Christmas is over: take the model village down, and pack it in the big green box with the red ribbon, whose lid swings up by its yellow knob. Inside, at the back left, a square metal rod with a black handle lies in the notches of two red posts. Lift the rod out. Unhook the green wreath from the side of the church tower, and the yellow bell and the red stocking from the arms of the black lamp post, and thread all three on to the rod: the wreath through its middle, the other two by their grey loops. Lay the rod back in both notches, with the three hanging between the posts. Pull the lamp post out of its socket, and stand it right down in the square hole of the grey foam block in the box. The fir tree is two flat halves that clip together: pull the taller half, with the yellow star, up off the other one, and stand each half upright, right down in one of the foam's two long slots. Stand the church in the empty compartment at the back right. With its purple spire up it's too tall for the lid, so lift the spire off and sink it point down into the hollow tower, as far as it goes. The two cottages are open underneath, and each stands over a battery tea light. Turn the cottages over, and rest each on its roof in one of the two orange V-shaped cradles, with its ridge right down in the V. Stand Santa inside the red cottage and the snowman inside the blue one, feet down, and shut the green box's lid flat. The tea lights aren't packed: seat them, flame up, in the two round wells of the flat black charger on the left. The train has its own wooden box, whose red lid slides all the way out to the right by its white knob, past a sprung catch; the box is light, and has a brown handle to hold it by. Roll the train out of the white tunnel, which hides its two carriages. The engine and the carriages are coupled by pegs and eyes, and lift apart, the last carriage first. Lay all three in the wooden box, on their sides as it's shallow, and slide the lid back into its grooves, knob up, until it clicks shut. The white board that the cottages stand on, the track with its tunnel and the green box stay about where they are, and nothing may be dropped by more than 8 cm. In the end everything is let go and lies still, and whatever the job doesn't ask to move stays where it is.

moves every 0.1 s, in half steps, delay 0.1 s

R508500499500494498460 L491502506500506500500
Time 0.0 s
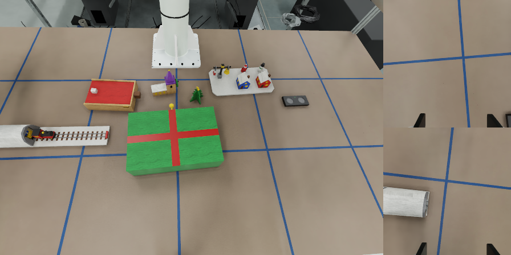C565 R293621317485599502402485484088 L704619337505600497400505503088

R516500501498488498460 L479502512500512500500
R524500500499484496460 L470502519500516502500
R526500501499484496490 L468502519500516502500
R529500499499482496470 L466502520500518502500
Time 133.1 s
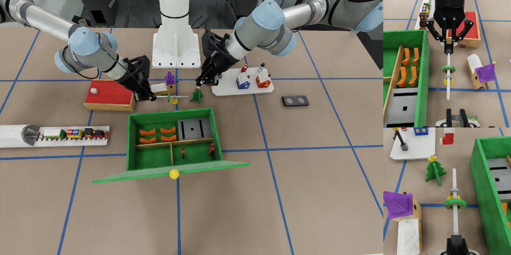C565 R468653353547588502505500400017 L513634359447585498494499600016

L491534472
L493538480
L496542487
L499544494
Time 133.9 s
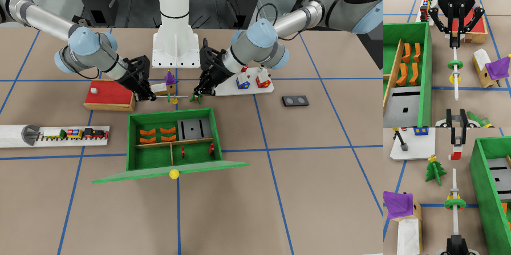C565 R468653353547588502505500400017 L512643356446584498495499600016

L500530502
L500524500
L500522500
L500520502
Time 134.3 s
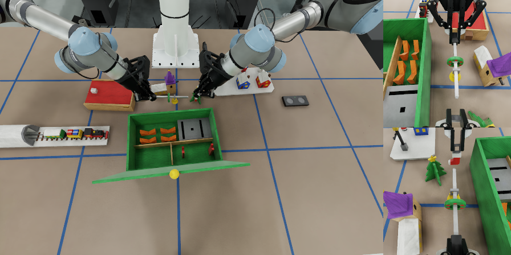C565 R468653353547588502505500400017 L512647356446584498495499600016

L500518502
L499518504
L502516502
L502516502
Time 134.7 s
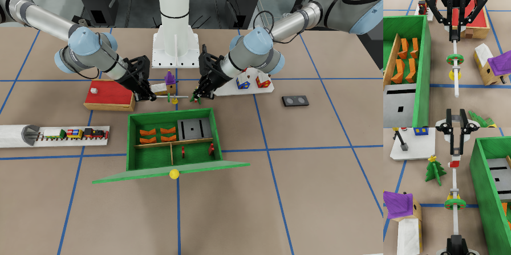C565 R468653353547588502505500400017 L512649356446584498495499600016

L502514502
L502514502
L502512502
L502510502
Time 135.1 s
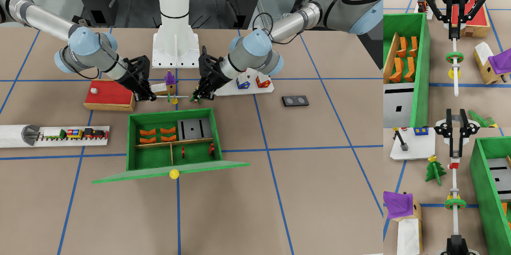C565 R468653353547588502505500400017 L512650356446584498495499600016

L502510502
L502510502
L502510502
L502510502
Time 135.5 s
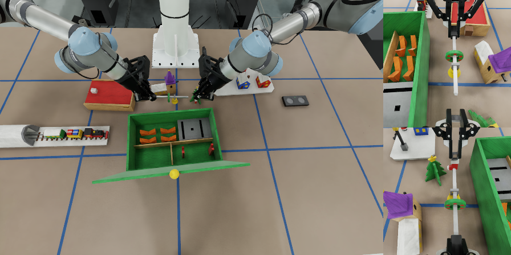C565 R468653353547588502505500400017 L512652357446584498495499600016

L502508502
L502508502
L500508500
L500508500
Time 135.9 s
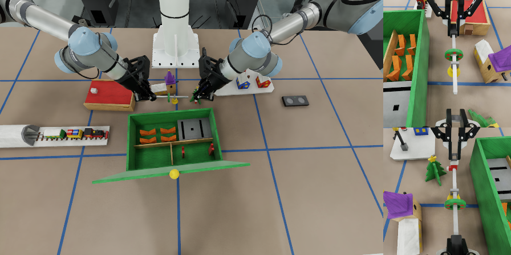C565 R468653353547588502505500400017 L512653357446584498495499600016

L500508500
L500508500
L500506500
hold
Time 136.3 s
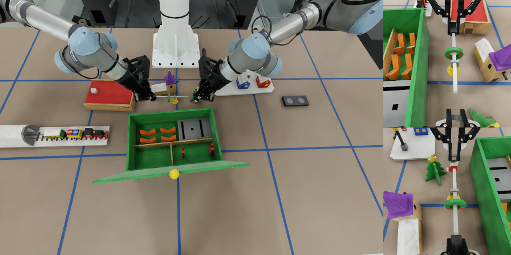C565 R468653353547588502505500400017 L513654357446584498495499600016

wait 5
L492496501
L484496501
L480494500
L476496500502500500490
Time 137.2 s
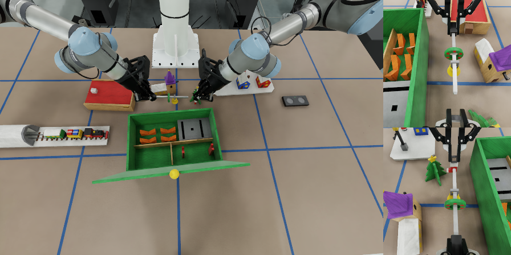C565 R468653353547588502505500400017 L511654357446584498495499600016

L482496501
L482498499
L484498501
L484498501
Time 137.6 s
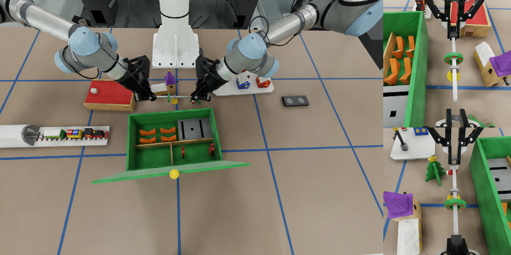C565 R468653353547588502505500400017 L509653357446584498495499600016

L484498501500500502490
L484498499
L486498499
L486496499
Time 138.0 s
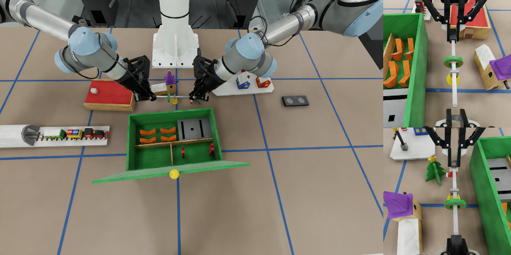C565 R468653353547588502505500400017 L507653357445584498495499600016

L488498500
L490498500
L490498500
L492500501
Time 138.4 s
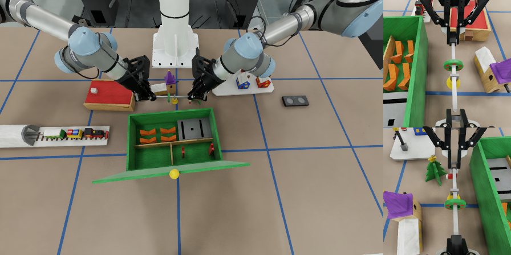C565 R468653353547588502505500400017 L506652357445583498495499600016

L492500499
L494500499
L494500499
L494500499
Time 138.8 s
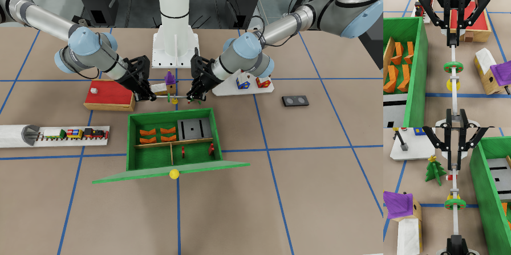C565 R468653353547588502505500400017 L505652357445583498495499600016

L492500501
L492500501
L492500501
L492500501
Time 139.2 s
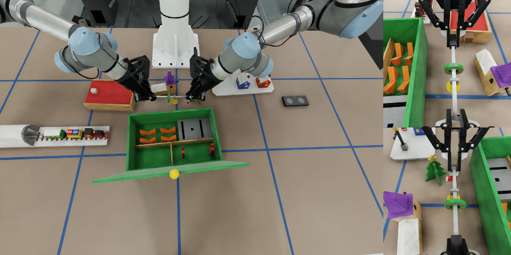C565 R468653353547588502505500400017 L504652357445583498495499600016

L492500499
L494500499
hold
hold
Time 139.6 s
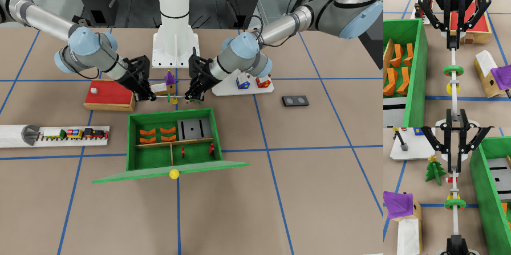C565 R468653353547588502505500400017 L503652357445583498495499600016

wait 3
L496502501
L490500500
L486500499
L484500499
L482500499
L484500499
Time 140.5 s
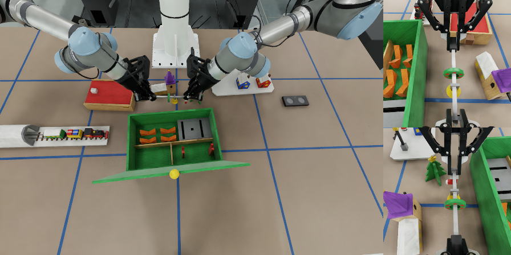C565 R468653353547588502505500400017 L501652357445584498495499600016

L486500499
L488500500
L488500500
L490500500
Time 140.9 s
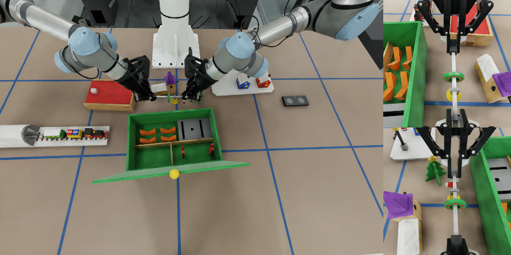C565 R468653353547588502505500400017 L499652357445584498495499600016

L490500500
L490500500
L492500499
L492500499
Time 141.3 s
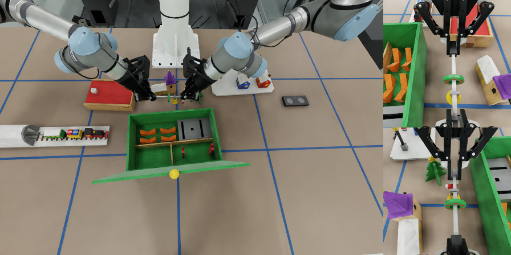C565 R468653353547588502505500400017 L498652357445584498495499600016

L492500499
L492500499
L492500501
L492500501
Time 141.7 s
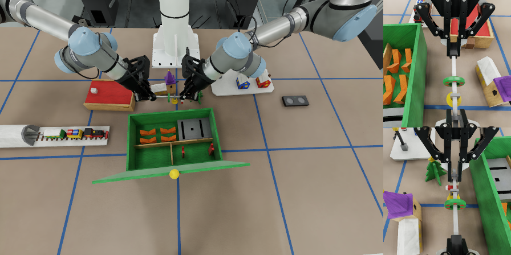C565 R468653353547588502505500400017 L497652356445584498495499600016

L492500501
L492500501
L492500499
L494500499
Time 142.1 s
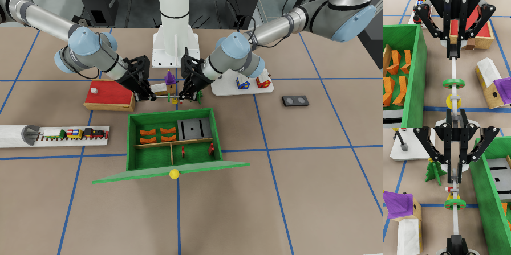C565 R468653353547588502505500400017 L496652356445584498495499600016

hold
hold
hold
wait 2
L500500500502500500516
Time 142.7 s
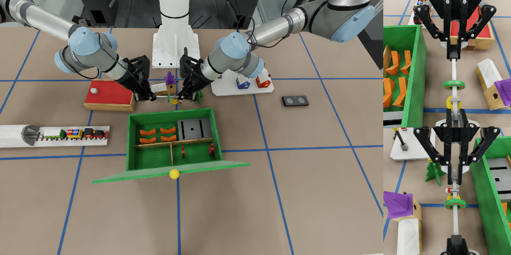C565 R468653353547588502505500400017 L496652356445584498495499600016

L500500500502500500516
L500500500502500500516
L500498500502500500516
L502498498500500500515
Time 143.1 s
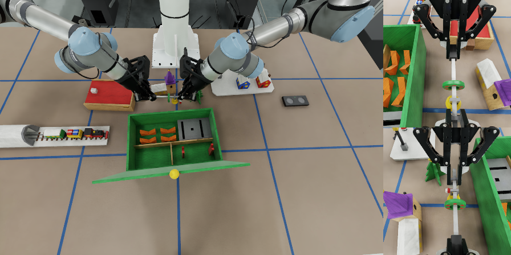C565 R468653353547588502505500400017 L495653357445584499495498600031

hold
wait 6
L506490501
L512480502
L518470501
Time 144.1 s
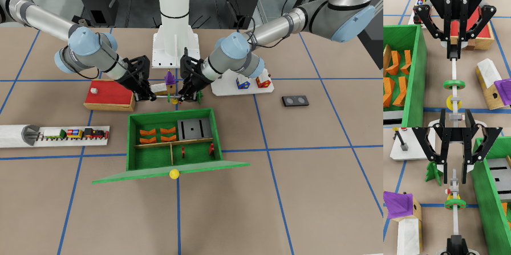C565 R468653353547588502505500400017 L496652356445584499495498600032

L522464502
L524464500
R500470500 L540454514505490497500
R500440500 L556444525507478495500
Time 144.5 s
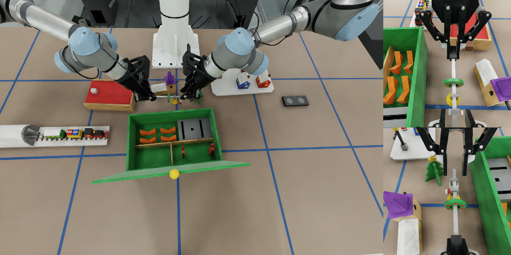C565 R468653353547588502505500400017 L499648357445584498495498600032

R503430494 L554454528509476494500
R504430491 L544466526507476493500
R505438487 L533480522507478495500
R509444483 L522490522507482495500
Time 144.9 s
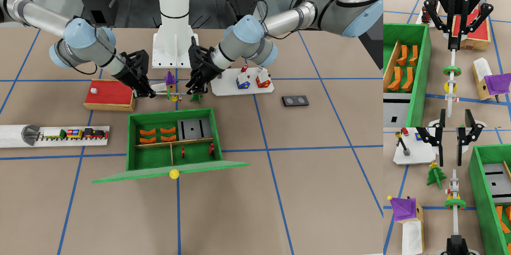C565 R468646353547588502505500400017 L505642359448585496485495599032

R510446481 L518496522505482495500
R510448479 L514498521505484495500
R510450479 L515498519505484495500
R510454481 L513500519505486497500
